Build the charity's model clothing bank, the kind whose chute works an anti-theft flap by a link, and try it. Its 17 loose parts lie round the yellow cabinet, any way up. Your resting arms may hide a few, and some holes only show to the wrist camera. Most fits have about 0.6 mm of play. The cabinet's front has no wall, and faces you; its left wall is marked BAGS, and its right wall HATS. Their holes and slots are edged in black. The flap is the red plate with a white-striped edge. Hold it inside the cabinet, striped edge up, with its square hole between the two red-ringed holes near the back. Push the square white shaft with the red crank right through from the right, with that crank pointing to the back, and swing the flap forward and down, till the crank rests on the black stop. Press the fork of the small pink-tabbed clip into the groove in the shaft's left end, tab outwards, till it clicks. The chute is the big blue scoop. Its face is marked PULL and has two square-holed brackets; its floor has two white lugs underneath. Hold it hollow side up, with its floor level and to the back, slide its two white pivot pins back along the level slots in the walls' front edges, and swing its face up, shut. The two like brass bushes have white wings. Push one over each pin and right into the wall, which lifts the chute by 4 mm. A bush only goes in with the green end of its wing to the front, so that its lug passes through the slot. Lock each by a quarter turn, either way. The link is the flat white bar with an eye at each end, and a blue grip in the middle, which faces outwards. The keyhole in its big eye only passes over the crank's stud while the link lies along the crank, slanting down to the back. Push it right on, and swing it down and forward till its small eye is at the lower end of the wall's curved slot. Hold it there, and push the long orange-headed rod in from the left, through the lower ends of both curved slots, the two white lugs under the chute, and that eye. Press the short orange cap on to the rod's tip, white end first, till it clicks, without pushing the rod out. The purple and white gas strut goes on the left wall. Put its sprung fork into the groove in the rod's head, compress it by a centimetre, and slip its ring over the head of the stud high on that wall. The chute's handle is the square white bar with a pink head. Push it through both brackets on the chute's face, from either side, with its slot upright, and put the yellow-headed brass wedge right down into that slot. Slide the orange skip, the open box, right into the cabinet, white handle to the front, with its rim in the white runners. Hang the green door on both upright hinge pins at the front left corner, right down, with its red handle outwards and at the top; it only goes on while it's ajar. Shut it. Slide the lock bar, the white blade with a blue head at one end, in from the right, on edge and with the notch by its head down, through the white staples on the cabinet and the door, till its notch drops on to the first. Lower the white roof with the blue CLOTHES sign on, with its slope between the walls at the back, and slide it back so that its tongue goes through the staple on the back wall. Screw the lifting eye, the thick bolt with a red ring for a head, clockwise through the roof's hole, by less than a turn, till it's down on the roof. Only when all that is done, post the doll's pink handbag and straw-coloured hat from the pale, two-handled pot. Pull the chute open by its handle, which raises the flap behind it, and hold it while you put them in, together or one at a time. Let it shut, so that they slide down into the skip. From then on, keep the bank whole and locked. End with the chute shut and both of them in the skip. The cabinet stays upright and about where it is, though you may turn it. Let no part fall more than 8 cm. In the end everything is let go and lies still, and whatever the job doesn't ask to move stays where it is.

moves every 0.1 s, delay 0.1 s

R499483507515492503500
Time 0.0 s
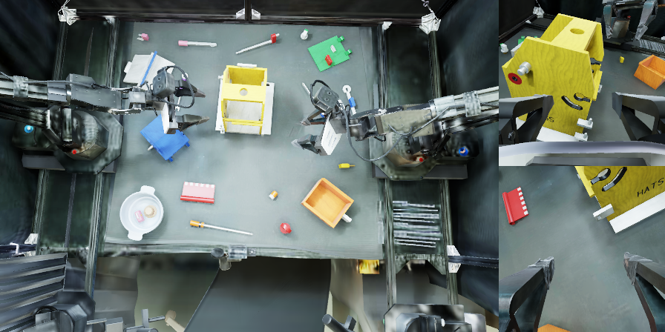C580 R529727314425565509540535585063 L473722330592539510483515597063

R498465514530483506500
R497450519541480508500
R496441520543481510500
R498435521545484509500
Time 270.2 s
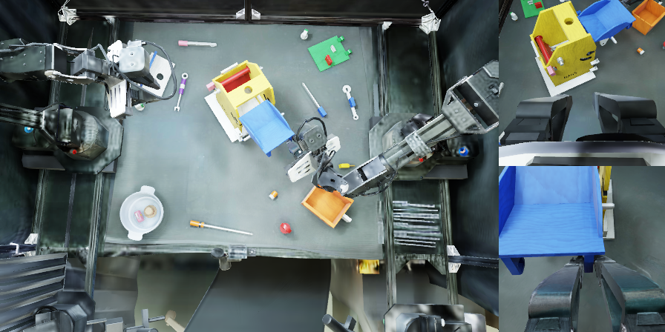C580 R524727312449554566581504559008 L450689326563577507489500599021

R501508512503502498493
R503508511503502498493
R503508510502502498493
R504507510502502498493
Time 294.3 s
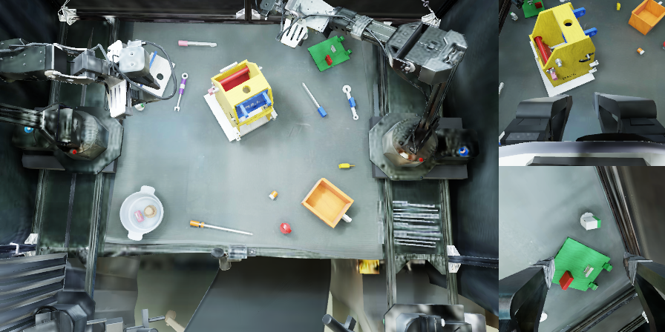C580 R538741399515594532541465584062 L450689326563577507489500599020

R505516504500498498500
R505514503500498498500
R505513503500498498500
R505512503500498498500
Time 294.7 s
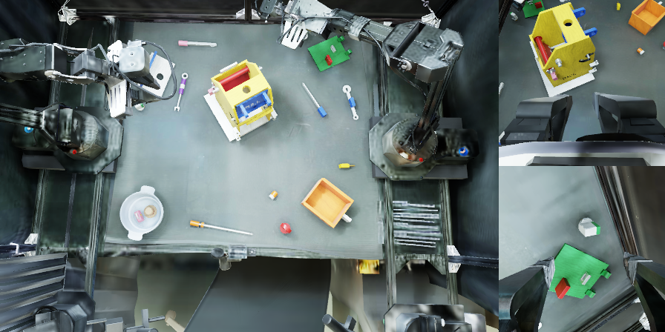C580 R539744400514593534539463585062 L450689326563577507489500599020

R506513503
R505511503
R505508501
R504506500
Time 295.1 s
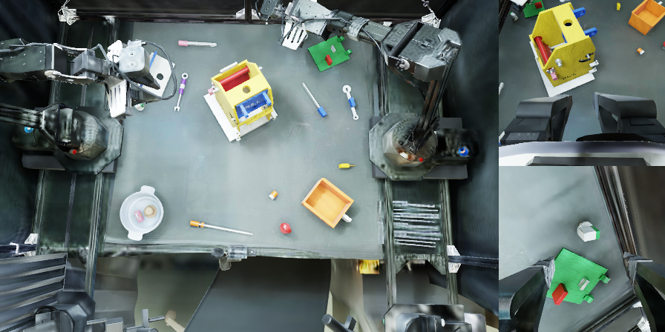C580 R539747401514593535537463585062 L450689326563577507489500599020

R504506499
R504505500
R504505500
R504505499
R504505500
R503505499
R504505500
R504505500
R503505499
R504505500
R504504499
R504504499
R503505499
R504505500
R503505499
R503504499
R504504499
R504504500
R504504499
R503504500
R503504500
R503504500
R503503500
R503503499
R501502500500509503480
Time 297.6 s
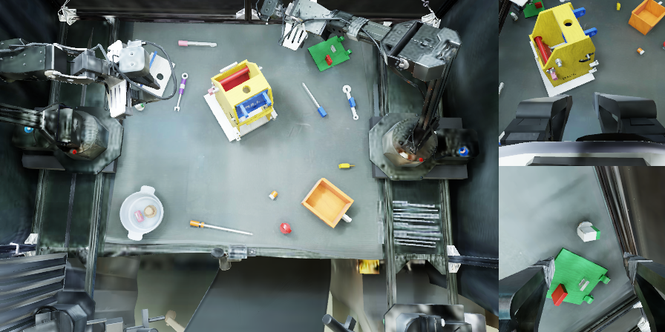C580 R539747401515593534537463585062 L450689326563577507488500599020

R499501501501519507480
R501502502502533512489
R499501502503542515500
R501502503502547516500
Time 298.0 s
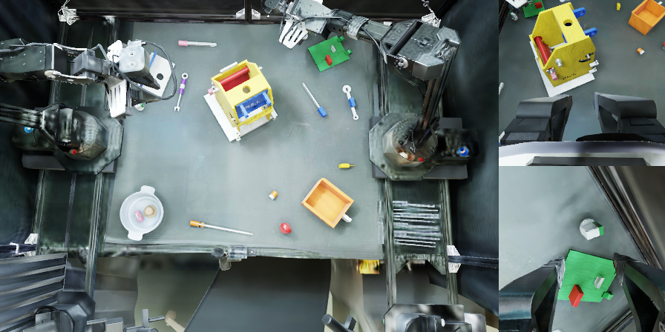C580 R540748401515594532562466570044 L450689326563577507488500599020

R499501504502547515500
R499501505502548514500
R499501505503548514500
R499501505503548513500
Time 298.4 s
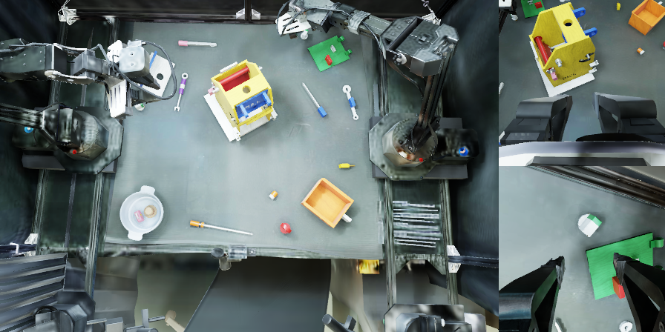C580 R541750401515596525596480520044 L450689326563577507488500599020

R499500505502548513500
R498500506502548512500
R498500507502548511500
R499500506501548510500
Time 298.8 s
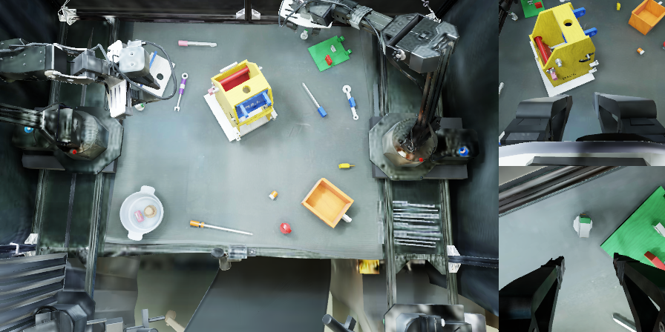C580 R542751402513597518591495459044 L450689326563577507488500599020

R498499506501548510500
R499499507501549509500
R499499507500549509500
R499499508500548508500
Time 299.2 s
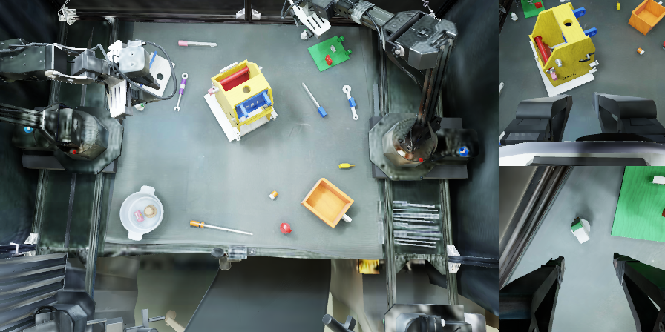C580 R542751403511599512550505413044 L450689326563577507488500599020

R500498508500548508500
R501498508499549506500
R500498508499549506500
R500499507498540505500
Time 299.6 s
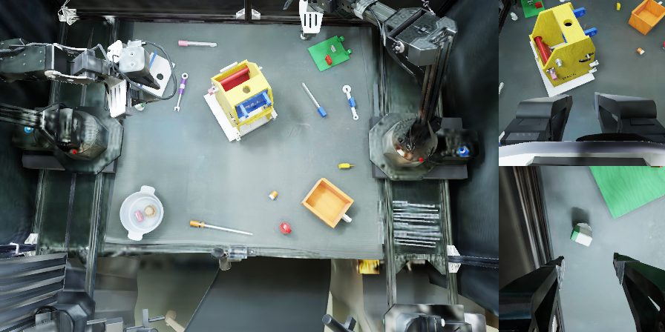C580 R542751405507600506489506401044 L450689326563577507488500599020

R500498506499532504500
R499498504499518502500
R499498502499508501500
R498497502
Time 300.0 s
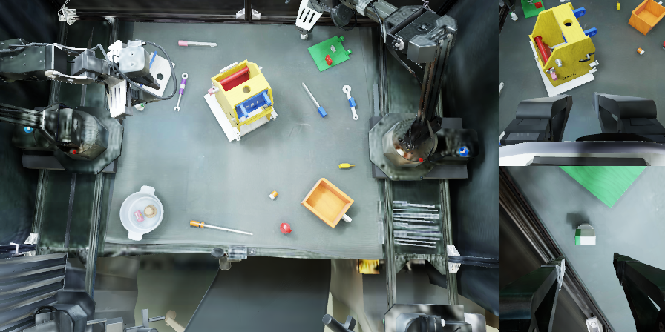C580 R543751406505600502455504411044 L450689326563577507488500599020

R499499502
R499499502
R499498502
hold
R498498502
R499498502
